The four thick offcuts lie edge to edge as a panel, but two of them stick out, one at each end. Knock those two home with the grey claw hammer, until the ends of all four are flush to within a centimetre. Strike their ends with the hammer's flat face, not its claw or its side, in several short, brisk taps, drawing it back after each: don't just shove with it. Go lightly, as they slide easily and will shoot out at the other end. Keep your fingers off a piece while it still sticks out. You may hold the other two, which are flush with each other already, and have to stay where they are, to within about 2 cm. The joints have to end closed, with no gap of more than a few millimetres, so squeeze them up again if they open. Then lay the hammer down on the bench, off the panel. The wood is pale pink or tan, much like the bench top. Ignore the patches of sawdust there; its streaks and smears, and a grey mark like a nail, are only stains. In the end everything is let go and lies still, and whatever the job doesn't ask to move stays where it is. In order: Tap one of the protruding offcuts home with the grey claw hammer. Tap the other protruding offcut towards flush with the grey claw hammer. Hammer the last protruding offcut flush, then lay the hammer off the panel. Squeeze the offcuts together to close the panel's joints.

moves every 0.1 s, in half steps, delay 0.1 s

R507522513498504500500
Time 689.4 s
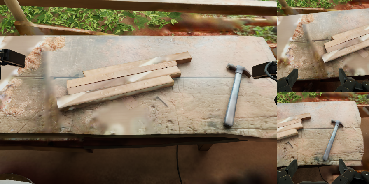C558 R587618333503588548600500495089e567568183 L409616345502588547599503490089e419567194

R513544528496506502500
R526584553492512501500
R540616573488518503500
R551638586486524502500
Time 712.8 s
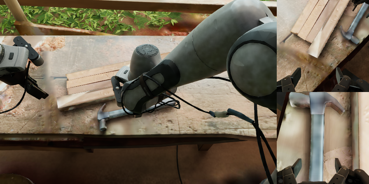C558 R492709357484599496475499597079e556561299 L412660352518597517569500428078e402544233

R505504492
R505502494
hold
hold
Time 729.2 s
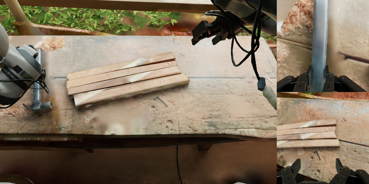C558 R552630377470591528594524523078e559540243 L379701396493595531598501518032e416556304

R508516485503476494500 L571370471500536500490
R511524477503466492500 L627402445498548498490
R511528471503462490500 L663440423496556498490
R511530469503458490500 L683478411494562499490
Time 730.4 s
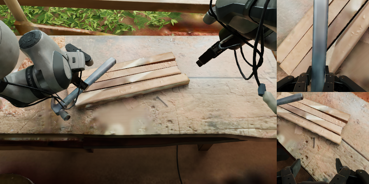C558 R556643367469593518570509571078e561540243 L450690372518596519570502428032e425544281

R516528462501454488500 L670500430496568502490
R516528462501454488500 L668506430496568502490
R516528462501452488500 L668508436496568502490
R516526463501454488500 L650536448498556502490
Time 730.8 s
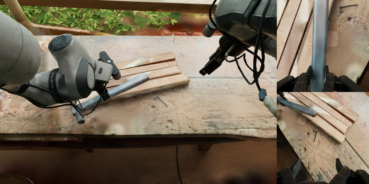C558 R558647362471595514554504584078e562540243 L476689361523597511540501408032e430545280

R514526465501458488500 L633564458498542502490
R513522469501462490500 L600596472496524502490
R513520471501466490500 L574616484498510502490
R513514477501470492500 L546606499
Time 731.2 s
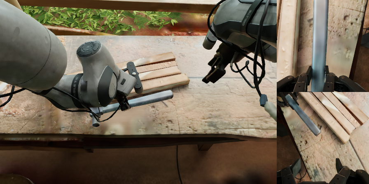C558 R558651359473596510539502592078e562540243 L490699354524597506526500403032e436549286

R514512481501474492500 L528590505
R512508485501480494500 L517566510
R511506487501484494500 L511548511
R511502491500488496500 L509530509
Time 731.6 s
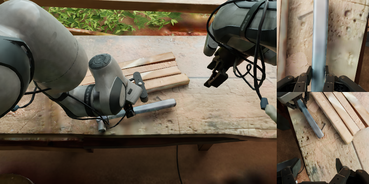C558 R559652357474596508532500595078e562540243 L492708355523597505525500403032e440553293

R511500493500490496500 L507520507
R511500495500492496500 L508514503
R509500495498494496500 L508512501
R509498495498494496500 L506510499
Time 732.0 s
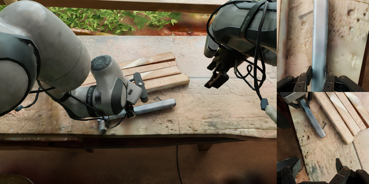C558 R559653357474596508530500595078e562540243 L492709355523597506526500403032e441555295

R507498495 L504510498
R504498496 L502506500
R502498496
R500498496
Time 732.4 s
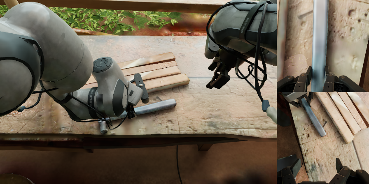C558 R560653357476597508528500596078e562540243 L493710355523597506527500404032e441555296

R498496498
R498496498
R498496500
R500496500
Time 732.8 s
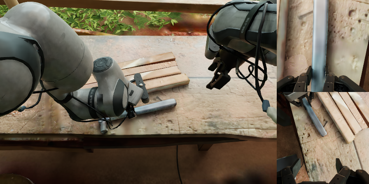C558 R560653356475597507528500596078e562540243 L493710355523597506527500404032e441555296

R500496502
hold
hold
hold
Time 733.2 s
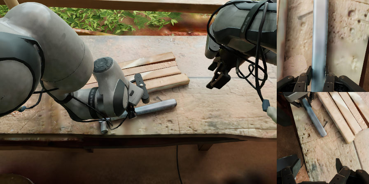C558 R560652356475597507528500596078e562540243 L493710355523597506527500404032e441555296

hold
L496500500500500500540
L496500500500500500540
L498500500500500500540
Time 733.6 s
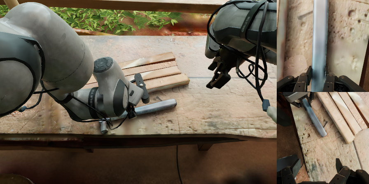C558 R560652356475597507528500596078e562540243 L493710356524597507527500404040e441555296

L496502496498500500537
L493506491498500502528
L493506491498500502519
L493506491498502502510
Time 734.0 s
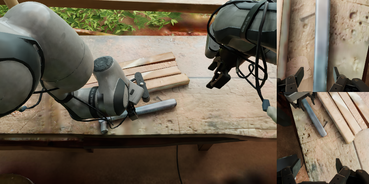C558 R560652356475597507528500596078e562540243 L494709356524597507527501404077e441555296

L495506489
L497504492
L499504494
L500502496
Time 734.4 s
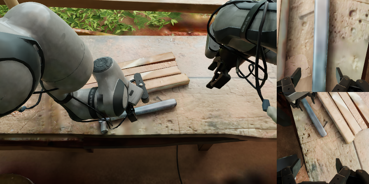C558 R560652356475597507528500596078e562540243 L493710356523597507527500404077e441555296

hold
hold
hold
L492464499
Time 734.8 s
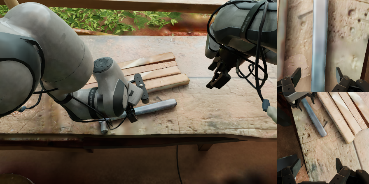C558 R560652356475597507528500596078e562540243 L493710355523597506526500403077e441555295

L482430496
L460380494500488498500
L439344485500476496500
R486508499500498500500 L414332477499452492500
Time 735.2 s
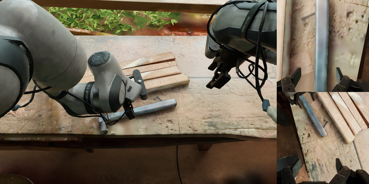C558 R560652356475597507528500596078e562540243 L490700357523597506528500404077e436550287

R472516499500494500500 L395336469499432488500
R434536499500486502500 L381348463498418484500
R400556499500478502500 L374358460498410484500
R367578502502470502500 L371364464498408484500
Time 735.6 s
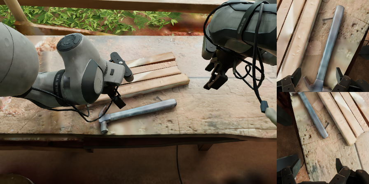C558 R554654355475597504523501597078e562540245 L475678355526595514559495420077e424541264

R346592508504466502500 L371364466500406484500
R336600509504462504500 L371364468500406484500
R334600508503462506500 L372364470502406484500
R336600513503462508500 L372366472501406486500
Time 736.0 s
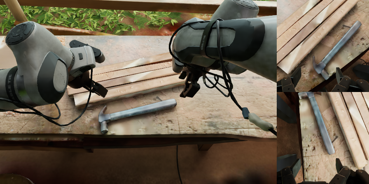C558 R529668353476597499502501600078e562541255 L455656351526593524590485459077e415544233

R335598517503462508500 L372366472501404486500
R343592519501464508500 L376372475501406488500
R351588520501466506500 L378376477503408488500
R383572522501472506500 L399400481503424492500
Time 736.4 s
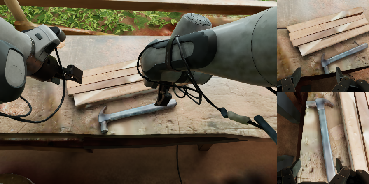C558 R510679353475597495486501599078e560543267 L439640349522592532598478497077e418552212

R409556522501480506500 L421422487502438496500e576560432
R443536522502490504500 L454452495502460498500e558536466
R466520520502496504500 L476474501500476502500
R478510516 L491488507500486502500
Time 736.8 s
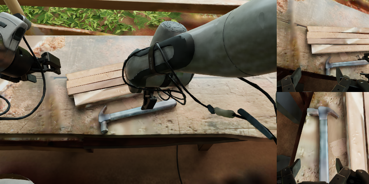C558 R500685354474596492477502597078e559547277 L430631346516591538595476518077e425560201

R485506512 L497492510500490500500
R487506509 L499494512500490500500
R487506509 L499492512500492500500
R487506507 L499492512500494502500
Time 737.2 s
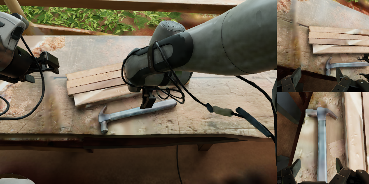C558 R499685355474596493477501597078e559548279 L429631346515591538595476521077e427561201

R489506505 L499494510
R494504501 L501496508
L501500506
L502502502
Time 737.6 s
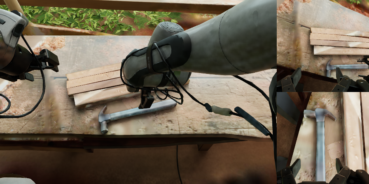C558 R498686356473596493477501597078e559548280 L429630347513591538595477523077e428561202

hold
hold
hold
hold
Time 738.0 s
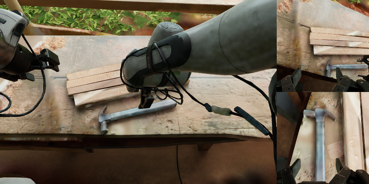C558 R498686356473596493477501597078e559549281 L429630347514592538594476523077e428560202

hold
R494532497
R488566495500498500500
R481596492
R479616488
R481610490
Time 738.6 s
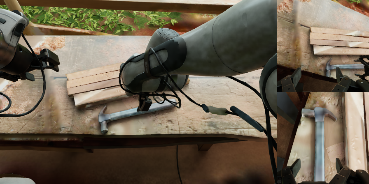C558 R495695355472596494476500597078e558552286 L429630347514592538594476523077e428560202

R485596494
R488568501
R491548507
R495526510
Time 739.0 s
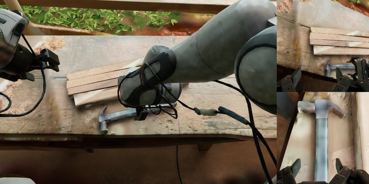C558 R493708353472596493476501597078e556558295 L429630347514592538594476523077e428560202

R499514510
R503506508
R505504507
R506504505
